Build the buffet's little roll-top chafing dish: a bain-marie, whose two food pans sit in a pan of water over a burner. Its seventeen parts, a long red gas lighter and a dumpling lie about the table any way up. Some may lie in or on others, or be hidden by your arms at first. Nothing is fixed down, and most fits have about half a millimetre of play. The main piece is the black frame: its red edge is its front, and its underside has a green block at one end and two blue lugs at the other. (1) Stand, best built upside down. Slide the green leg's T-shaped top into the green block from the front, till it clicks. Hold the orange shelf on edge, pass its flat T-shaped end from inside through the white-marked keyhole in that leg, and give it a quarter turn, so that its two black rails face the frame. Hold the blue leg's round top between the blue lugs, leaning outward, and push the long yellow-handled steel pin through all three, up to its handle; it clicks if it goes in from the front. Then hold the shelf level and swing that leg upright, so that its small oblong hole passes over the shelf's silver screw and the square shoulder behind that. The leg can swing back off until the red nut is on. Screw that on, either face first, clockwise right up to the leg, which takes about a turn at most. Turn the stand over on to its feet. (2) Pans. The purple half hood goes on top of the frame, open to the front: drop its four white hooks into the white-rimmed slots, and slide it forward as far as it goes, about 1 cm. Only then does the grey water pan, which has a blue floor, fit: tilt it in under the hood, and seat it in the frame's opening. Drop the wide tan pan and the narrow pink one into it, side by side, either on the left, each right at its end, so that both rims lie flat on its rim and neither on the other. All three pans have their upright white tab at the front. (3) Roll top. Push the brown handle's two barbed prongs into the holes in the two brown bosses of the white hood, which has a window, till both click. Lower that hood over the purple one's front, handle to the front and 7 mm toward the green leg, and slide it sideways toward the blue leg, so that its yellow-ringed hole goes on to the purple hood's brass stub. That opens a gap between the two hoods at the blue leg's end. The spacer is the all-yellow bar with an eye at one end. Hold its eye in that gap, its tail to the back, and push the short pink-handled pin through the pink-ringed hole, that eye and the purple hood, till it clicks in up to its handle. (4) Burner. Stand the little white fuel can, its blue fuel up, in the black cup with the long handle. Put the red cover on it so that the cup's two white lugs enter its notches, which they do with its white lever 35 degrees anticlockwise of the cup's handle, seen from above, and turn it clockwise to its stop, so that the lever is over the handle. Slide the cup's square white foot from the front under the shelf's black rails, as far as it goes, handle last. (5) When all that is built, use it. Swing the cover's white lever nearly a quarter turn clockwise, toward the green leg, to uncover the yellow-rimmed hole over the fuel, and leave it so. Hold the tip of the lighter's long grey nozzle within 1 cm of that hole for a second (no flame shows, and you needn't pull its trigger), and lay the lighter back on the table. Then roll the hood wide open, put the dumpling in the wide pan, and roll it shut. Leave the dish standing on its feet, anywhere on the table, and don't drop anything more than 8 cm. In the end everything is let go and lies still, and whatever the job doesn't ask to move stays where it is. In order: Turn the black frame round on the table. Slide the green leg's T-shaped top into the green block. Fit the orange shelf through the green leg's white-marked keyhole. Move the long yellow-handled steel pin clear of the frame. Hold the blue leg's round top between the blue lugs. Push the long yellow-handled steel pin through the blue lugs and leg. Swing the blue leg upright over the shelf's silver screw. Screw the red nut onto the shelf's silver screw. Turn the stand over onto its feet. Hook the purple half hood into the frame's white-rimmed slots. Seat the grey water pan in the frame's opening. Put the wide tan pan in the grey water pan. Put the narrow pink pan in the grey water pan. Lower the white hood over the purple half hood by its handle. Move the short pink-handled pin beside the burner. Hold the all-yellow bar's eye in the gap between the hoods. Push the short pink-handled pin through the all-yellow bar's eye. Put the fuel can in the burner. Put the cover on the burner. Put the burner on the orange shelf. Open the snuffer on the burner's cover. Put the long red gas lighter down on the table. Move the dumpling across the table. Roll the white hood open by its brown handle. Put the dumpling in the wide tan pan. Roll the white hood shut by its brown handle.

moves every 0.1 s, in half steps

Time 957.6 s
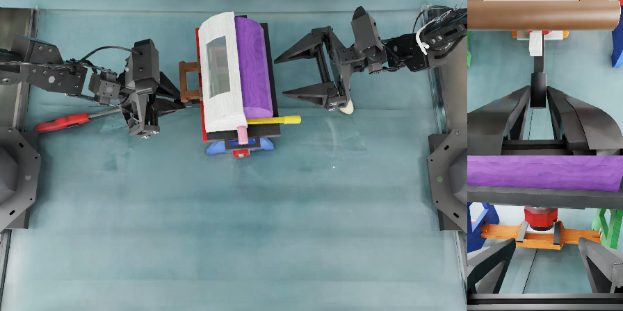C576 R518675331402508483483499599061 L474685323572569510509505401015

L508498486501506498490
L508498486500506500490
L506496487501506498490
L506496487501506498490
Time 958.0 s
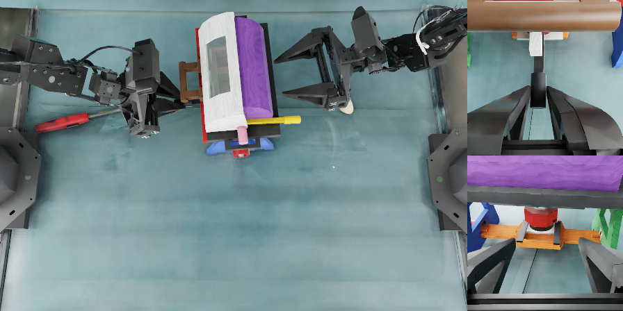C576 R518675331402508483483499599061 L474685323572569509509504400015

L508496486
L506498487
L511496488
L515498486
L518496488
L521496488500506500490
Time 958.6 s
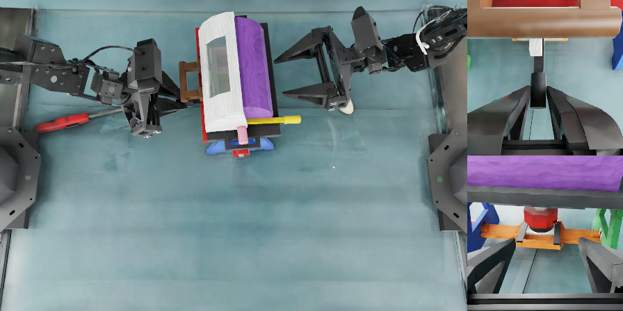C576 R518675331402508483483499599061 L476685323572569509509504400015

L521496488
L521496488502506501490
L521496488
L521496488
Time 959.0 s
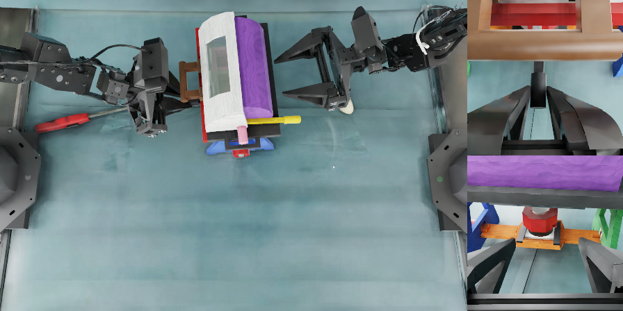C576 R518675331402508483483499599061 L478685324571570509508505400015

L519496487
L521496488
L516496487
L512496486
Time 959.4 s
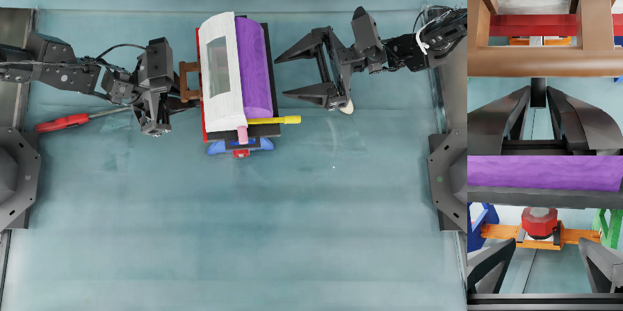C576 R518675331402508483483499599061 L479685324571570509508505400015

L510496485
L510496485
L510496485
L510496485
L510496485
L510496485
L510496485
L509496487
L508496489
L505498489
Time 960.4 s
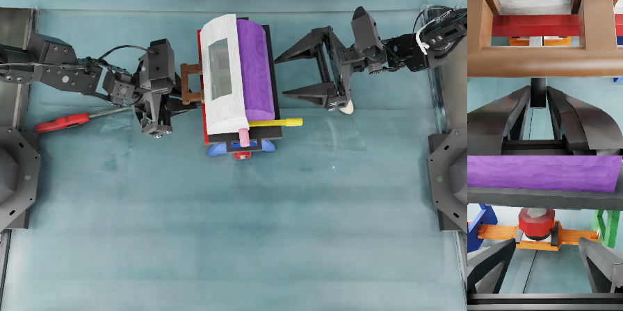C576 R518675331402508483483499599061 L480685323571570509508505400014

L506498492
L506498492
L503498492
L503498492
L503498492
L503498492
L503498492
L502498494
L503498495
L502498497
L502498497
L502498497
L502498497
L502498497
L502498497
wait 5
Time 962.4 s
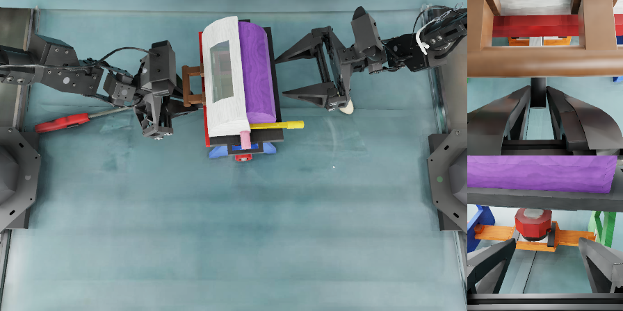C576 R518675331402508483483499599061 L481685322571569508507505400014

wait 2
L500498500502500501519
L500498500502500501519
L499498502500500500515
L492500514
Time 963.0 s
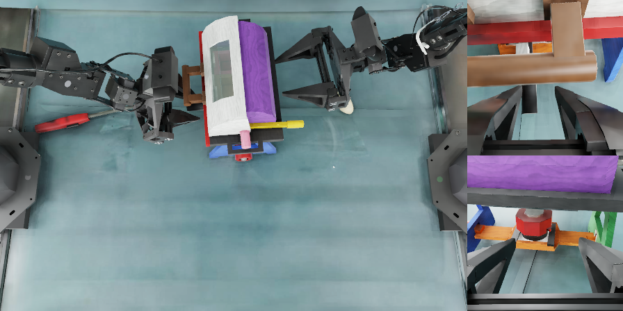C576 R518675331402508483483499599061 L482685319572569506502505400032

L493498520499492502500
L493500520499492502500
L492500519499492502500
L492500519499492502500
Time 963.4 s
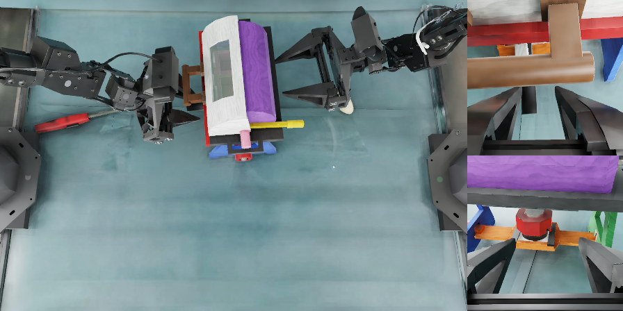C576 R518675331402508483483499599061 L482685319572570505502506400032

L493500520500492500500
L492500519500490500500
L492500519497490500500
L490502518499492502500
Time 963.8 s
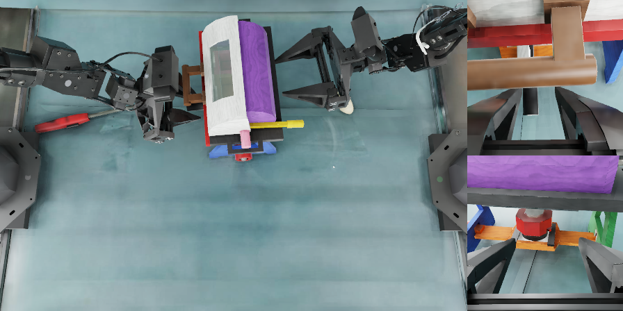C576 R518675331402508483483499599061 L482684320572569506503506400032

L490502518499492502500
L490502518499492502500
L490502518499492502500
L490502518499492502500
L490502518499492502500
L490502518499492502500
L490502518499492502500
L491502516499492502500
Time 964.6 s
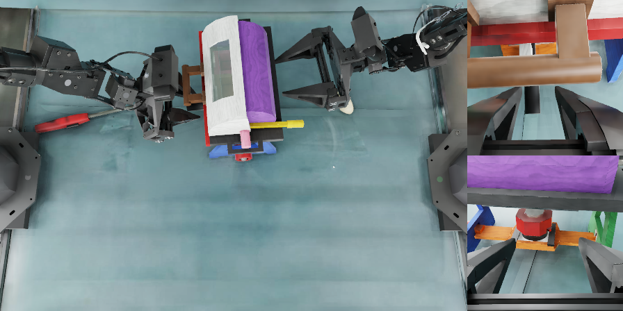C576 R518675331402508483483499599061 L482685320572569506503506400032

L492500511
L494502505
L495500504
L495502504
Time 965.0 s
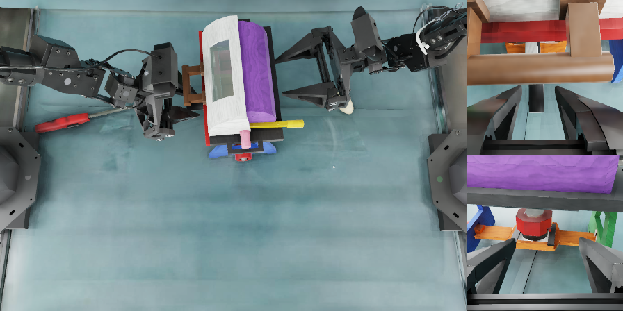C576 R518675331402508483483499599061 L481685321571570508505506400032

L495500504
L495500504
L495500504
L495502504
L495502504
L495500504
L495502504
L495500504
L495502504
L495500504
L495500504
L495502504
L495500504
L495500504
L495502504
L495500504
L495502504
L474484502
L456464501
L452460498493498493500
L457466495488498489500
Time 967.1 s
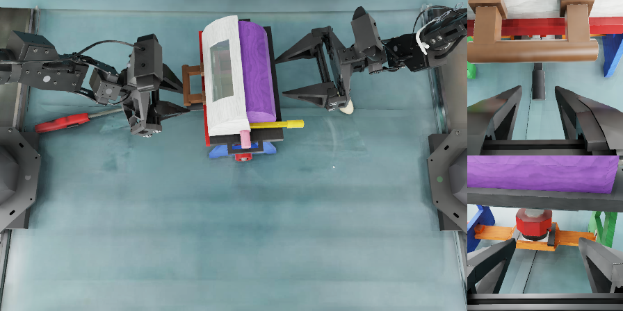C576 R518675331402508483483499599061 L476678321574567507506503400032

L474482489480498479500
L489494485475496473500
L500502486474492467500
L504510488474490464500
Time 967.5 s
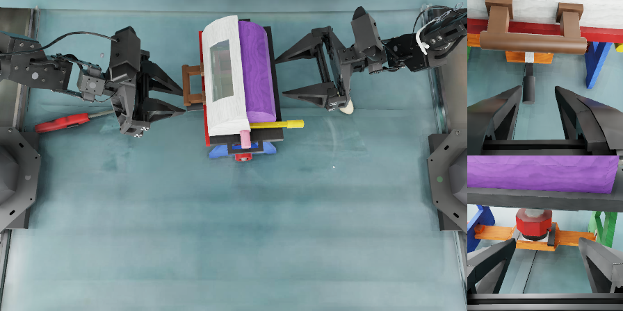C576 R518675331402508483483499599061 L476675319585552500506490401032

L506512487479486463500
L507512490486482464500
L507512490498480464500
L508514486506482467500
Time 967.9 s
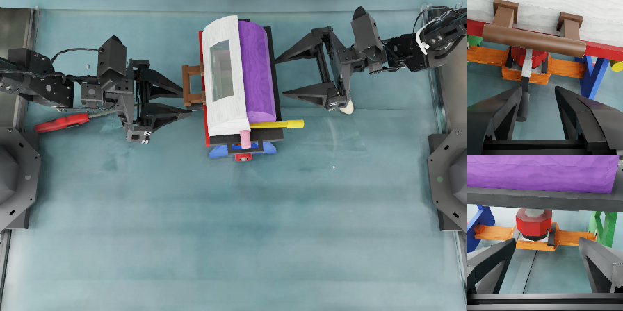C576 R518675331402508483483499599061 L478675319594533506511484402032

L502514490504486481500
L500514493511486484500
L502514494521484483500
L504512491527482482500
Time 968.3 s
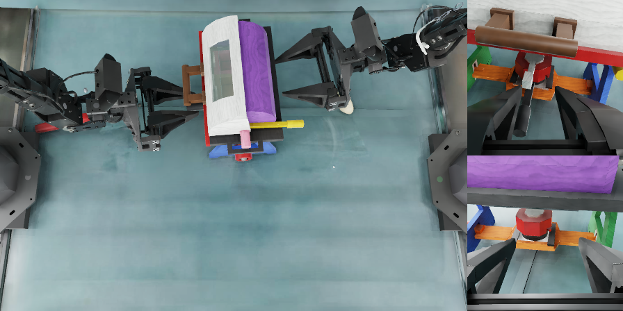C576 R518675331402508483483499599061 L481675318597517517519491402032

L502512490530482485500
L496512495520488492500
L494510498508494496500
L495508504
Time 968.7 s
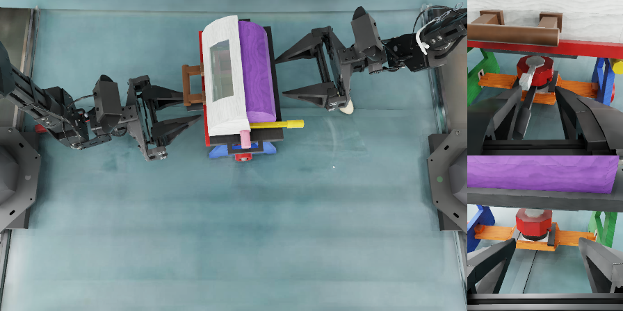C576 R518675331402508483483499599061 L482676317596507526526502403032

L496508499
L497506498
L497506498
L498506496
L498506496
L495508497
L495508497
L496508495
L496508495
L496508495
L495508497
L495508497
L495506497
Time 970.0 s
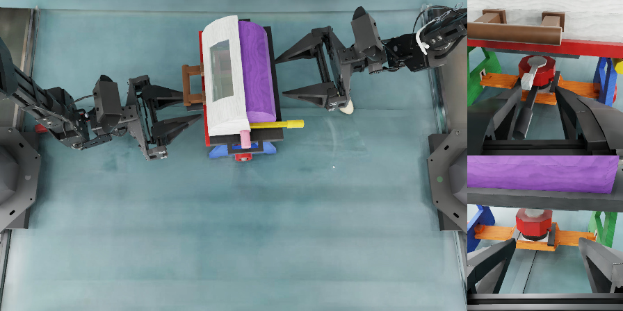C576 R518675331402508483483499599061 L481676317596506527526502404032

L495506497
L503508500500500503467
L510510500500500503467
L514510500500502503481
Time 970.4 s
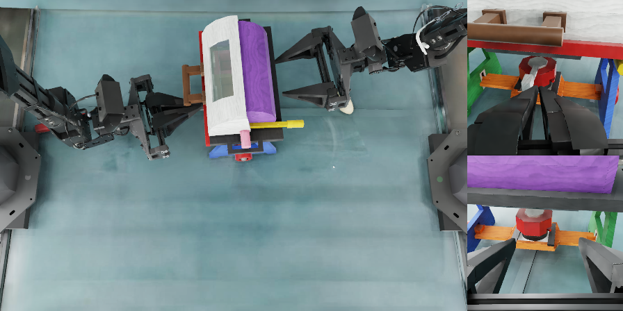C576 R518675331402508483483499599061 L483676318596506527527502404000

L516510499
L516510501
L516508499
L511508498
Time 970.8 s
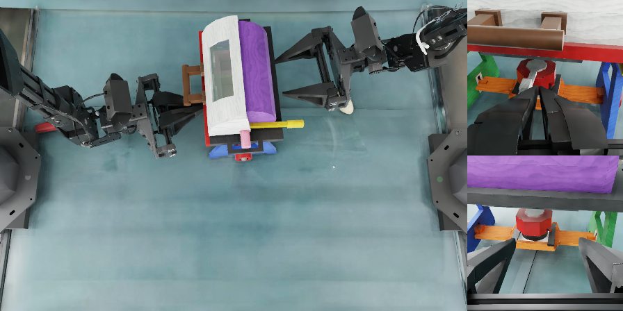C576 R518675331402508483483499599061 L485676318596506526526502404000

L510510500
L513510499
L510508500
L506506499
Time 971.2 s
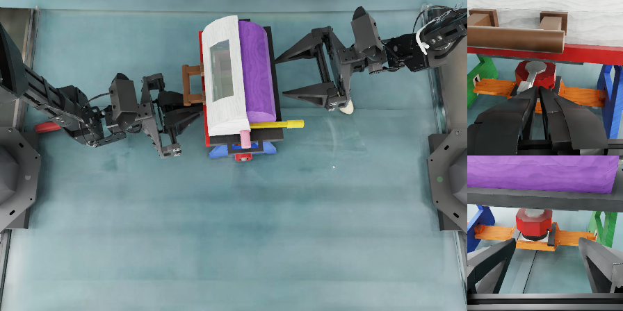C576 R518675331402508483483499599061 L488677319596506526526502403000

L502506497
L500506497
L500504497
L500506497
L500504497
L500506497
L500504497
L500504497
L498506496
L500504497
L500504497
L498504496
L495506507
L494504515
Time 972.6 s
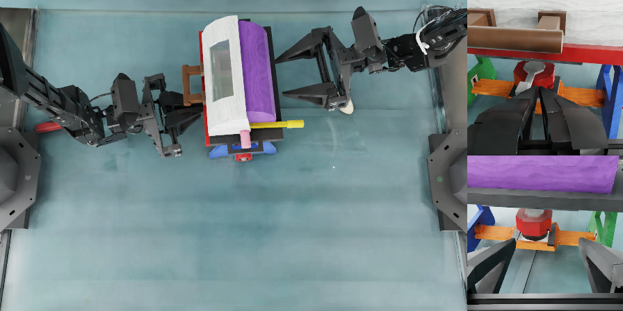C576 R518675331402508483483499599061 L488677319597506525525503403000

L494504525
L495506531
L498506530
L501504530
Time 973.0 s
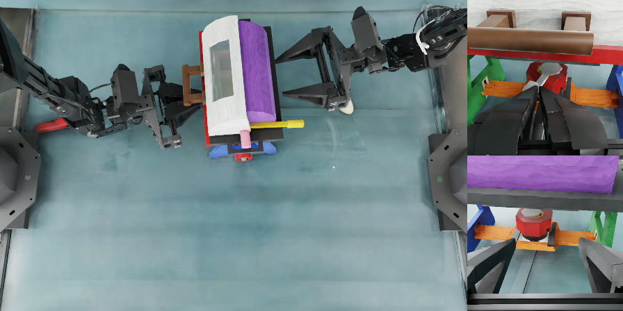C576 R518675331402508483483499599061 L488677323597506525525503403000

L504504529
L507504529
L512506525
L516504523
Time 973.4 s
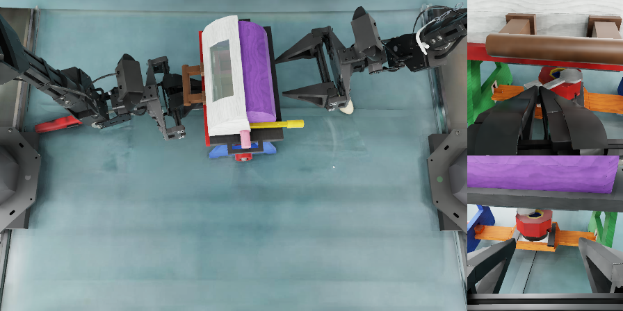C576 R518675331402508483483499599061 L490677328597506525525503403000

L516504519
L515504518
L512504514
L512502511
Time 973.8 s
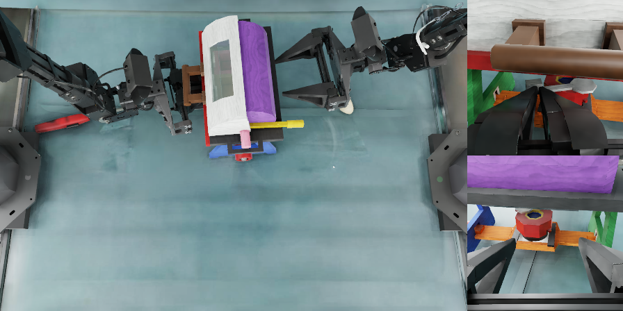C576 R518675331402508483483499599061 L493677330596507525525503403000

L513502509
L514504508
L511502505
L506502502
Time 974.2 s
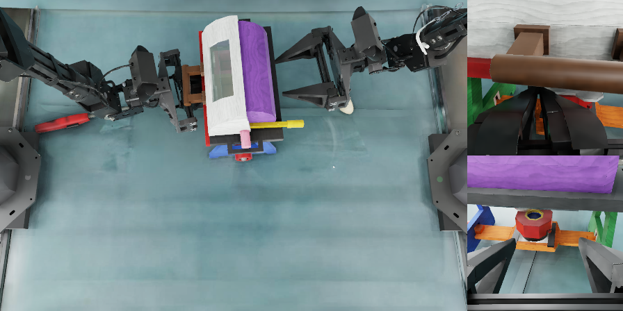C576 R518675331402508483483499599061 L495677331596507526525503403000

hold
hold
hold
L476502493498500499540
L452500488498500499540
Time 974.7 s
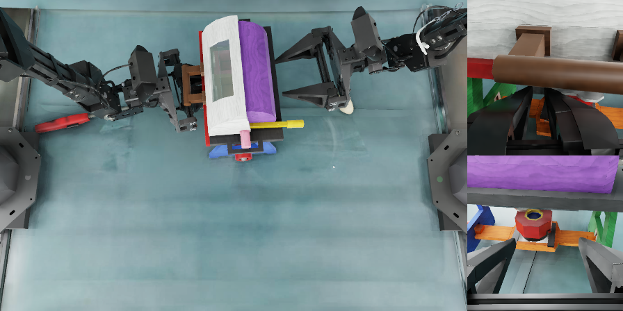C576 R518675331402508483483499599061 L494677330596506526525503403020

L456500489497500500529
L454496492499500502509
L451492490
L450490492
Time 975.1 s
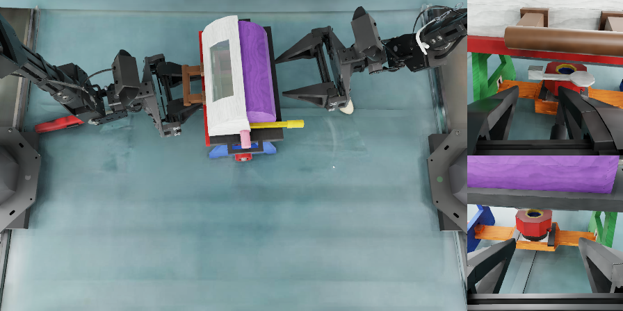C576 R518675331402508483483499599061 L487678329597507525525501403038

L465490495
L470492494
L471492492
L469494495
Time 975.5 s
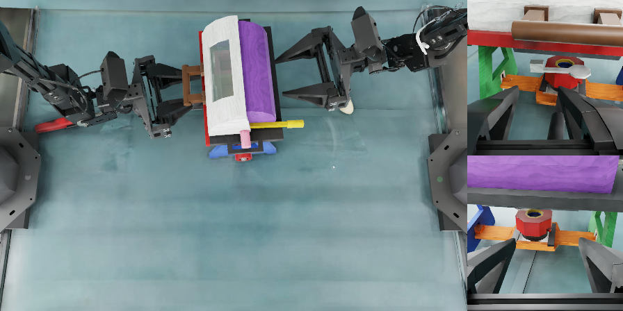C576 R518675331402508483483499599061 L483677328597507525525501403038

L470494494
L472494495
L473494493
L473494496
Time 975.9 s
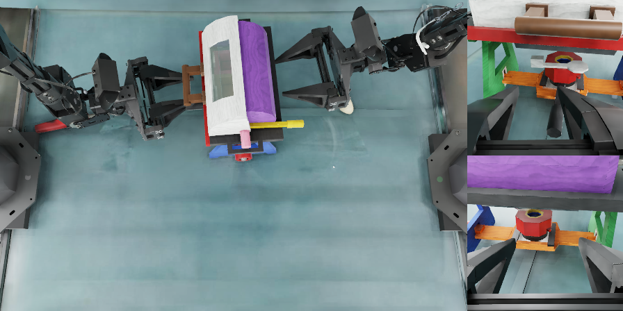C576 R518675331402508483483499599061 L479677327597507525525501403038

L478494497
L482496497
L488496496
L488496496
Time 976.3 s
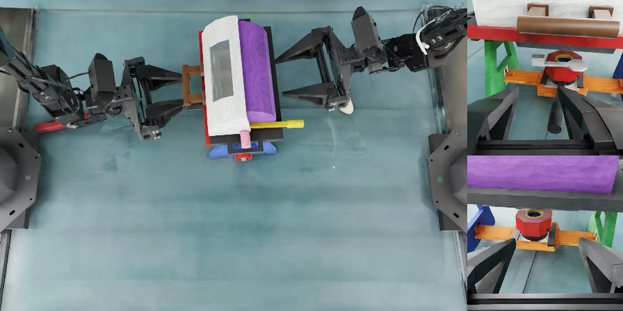C576 R518675331402508483483499599061 L478677327597507525525501403038

L488498496
L490496498
L490496498
L490496498
L490498498
L490496498
L490496498
L490496498
L490496498
L490498498
L493498500
L494498501
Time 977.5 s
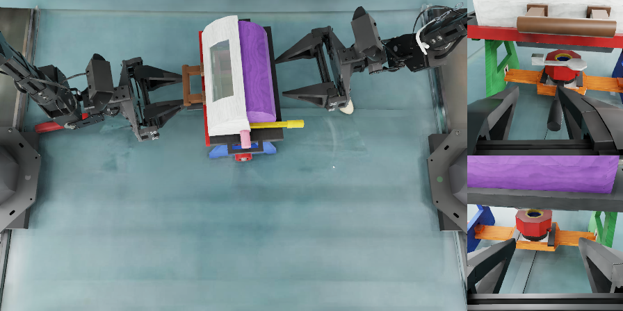C576 R518675331402508483483499599061 L477677327597507525525502403038

L496498502
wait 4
L496500499
hold
hold
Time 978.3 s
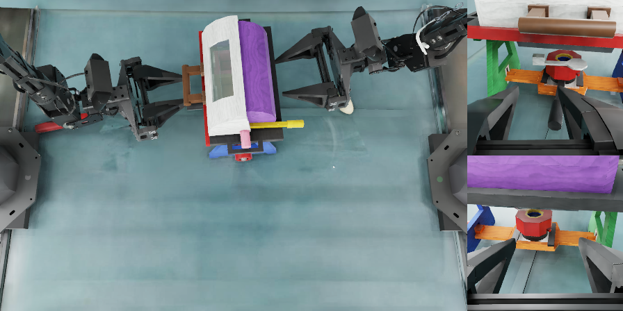C576 R518675331402508483483499599061 L477676327597507525525502403038

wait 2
L488502499507496515500
L478504497514494529500
L475504494516494536500
L475504490515496535500
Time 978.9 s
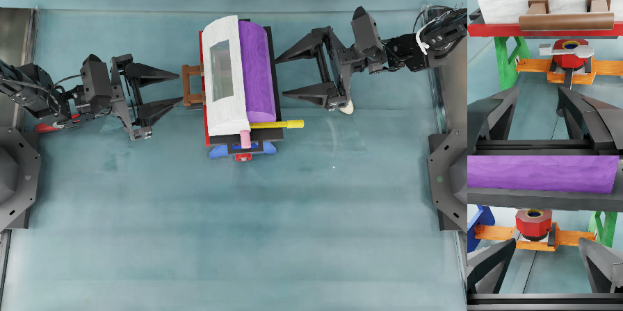C576 R518675331402508483483499599061 L473676327593519530528515405038

L480504491511498530500
L484506491507500525500
L485506494507500522500
L486506492508500520500
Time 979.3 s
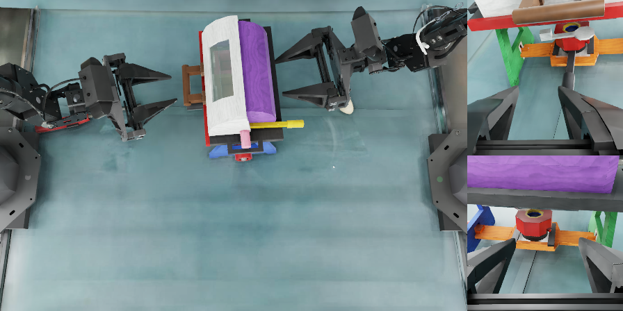C576 R518675331402508483483499599061 L470676326590530532526524406038

L486504492508500520500
L490506493505500518500
L496506492500500510500
L499506494
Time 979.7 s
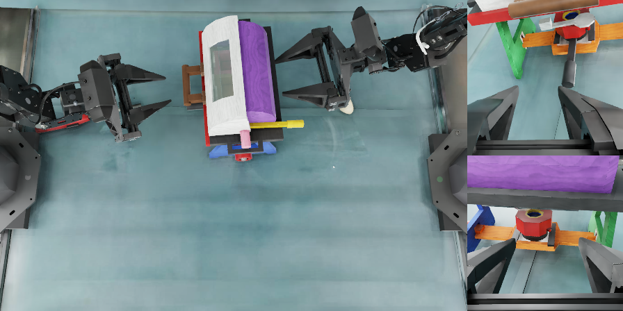C576 R518675331402508483483499599061 L467676326586537535524530408038

L503504495
L505506496
L505506496
L505506496
L505506496
L505506496
L505506496
L505506496
L505506496
L505506496
L505506496
L505506496
L489506495503500517500
L474504492509500533500
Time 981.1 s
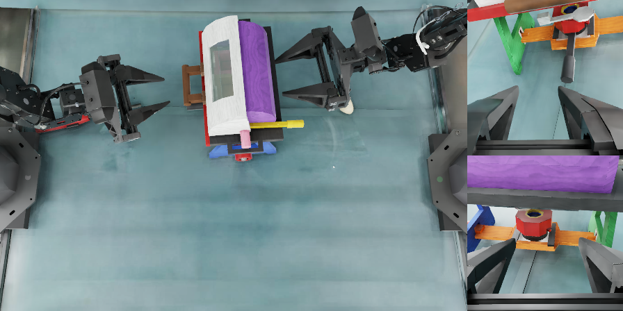C576 R518675331402508483483499599061 L466677325584542535522533408038

L462498491510502541500
L454500490505502545500
L450502492500502546500
L451500493497502547500
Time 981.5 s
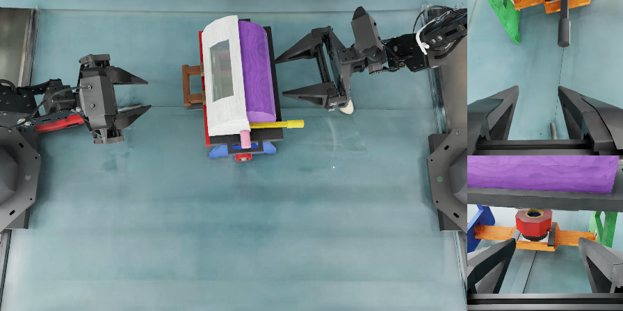C576 R518675331402508483483499599061 L459677324572560536511541409038

L459496493491502545500
L463492494486502541500
L467490494481504541500
L469490495476502537500
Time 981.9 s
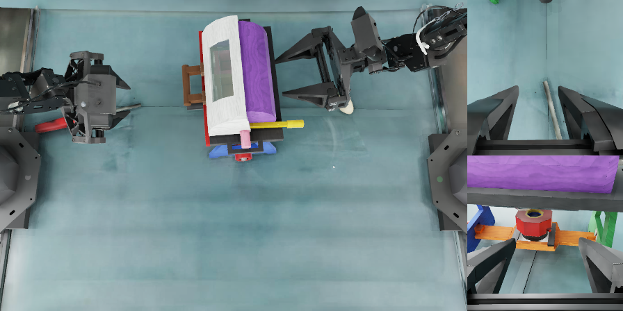C576 R518675331402508483483499599061 L449677321550582528495535406038

L470490498470500535500
L473490500470502533500
L462488498469498527500
L452490496471494524500
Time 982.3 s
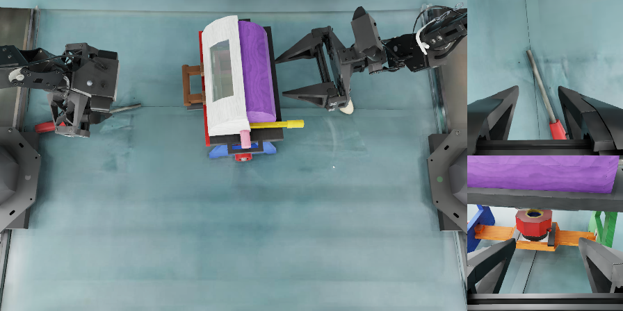C576 R518675331402508483483499599061 L441677320532594511489516402038

L439492494482488512500
L433488495492482501500
L424496491497480498500
L446502494497486500500
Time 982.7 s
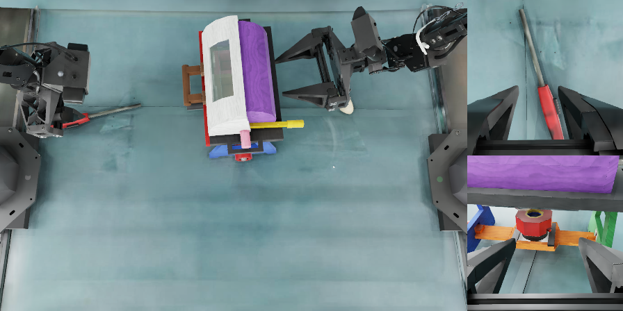C576 R518675331402508483483499599061 L430675318530595509496511401038

L447508492497482500500
L442512491497478500500
L440514492497476500500
L449514493496478499500
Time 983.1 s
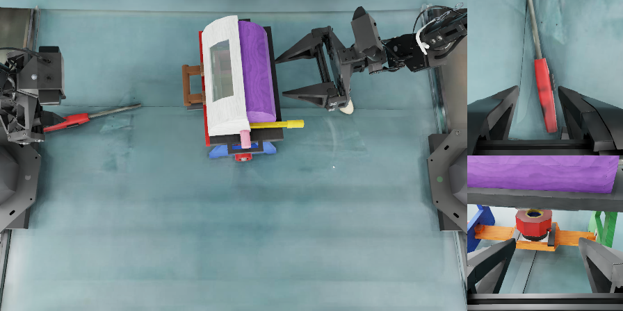C576 R518675331402508483483499599061 L421677317529595513507512401038

L469510495496486499500
L476514496492488504500
L481516496489490505500
L481518496488490506500
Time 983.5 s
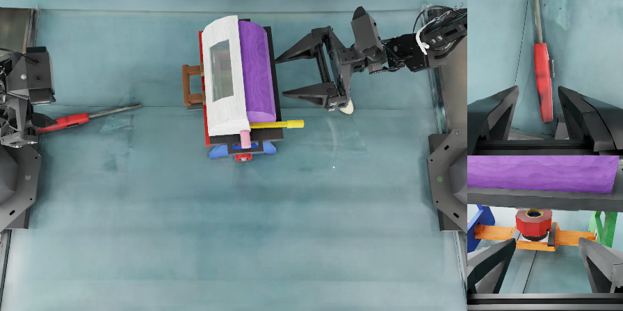C576 R518675331402508483483499599061 L415679317528595514515510402038

L481518496488490506500
L483516496488490506500
L485516494489490505500
L485516494489490505500
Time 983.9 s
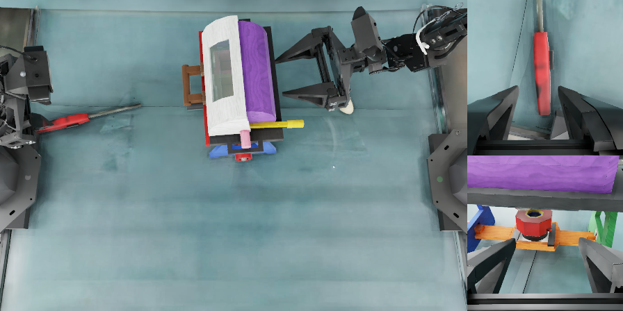C576 R518675331402508483483499599061 L413681316525596512520507402038

L486514495489492505500
L491512496491494506500
L495508497493496503500
L497506498493498503500
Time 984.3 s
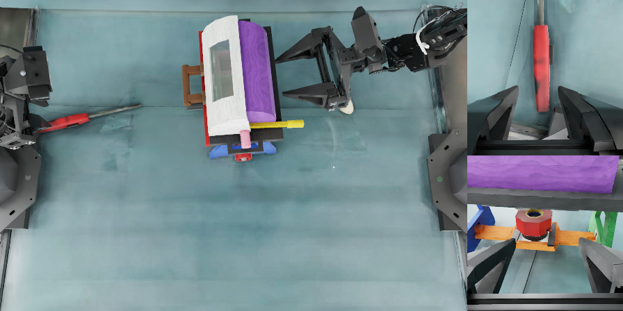C576 R518675331402508483483499599061 L411682316524597510522505403038

L498504499493498503500
hold
hold
hold
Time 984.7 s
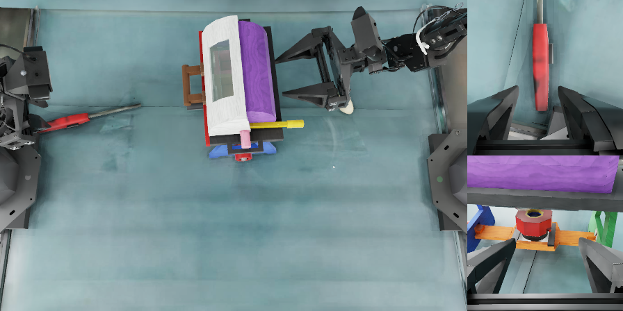C576 R518675331402508483483499599061 L411682316523597509522504403038

hold
hold
L502498504
L502496504
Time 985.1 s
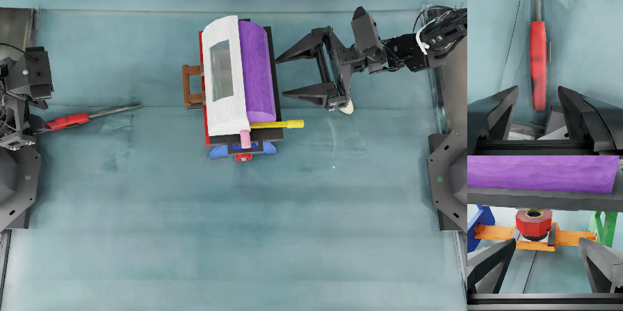C576 R518675331402508483483499599061 L411683315523597507523502403038

L502496504
L502496504
L507516505
L511528505
L510532502
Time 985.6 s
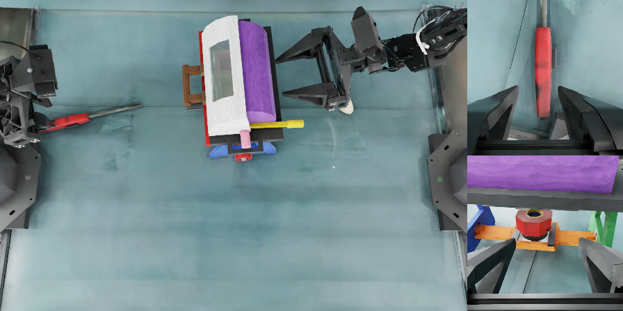C576 R518675331402508483483499599061 L412684317523597508524503403038

L506534495
L505530493
L503526492
L500522493
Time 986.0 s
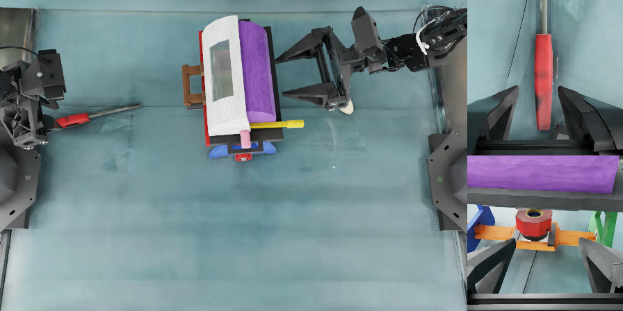C576 R518675331402508483483499599061 L413689317523597508524503403038

L500522493
L500522493
L501522491
L500520490
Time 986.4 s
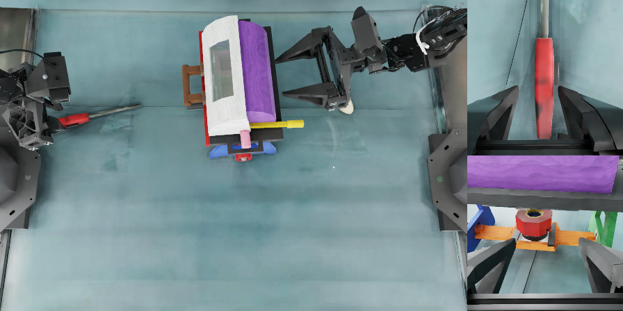C576 R518675331402508483483499599061 L414692318523597508524503403038

L500512490
L495508489
L495506489
L495506489
L496504492
L496504492
L495504489
L495504489
L495506489
L494506491
L495506489
L495504489
L495504489
L495506489
L492508487499504502500
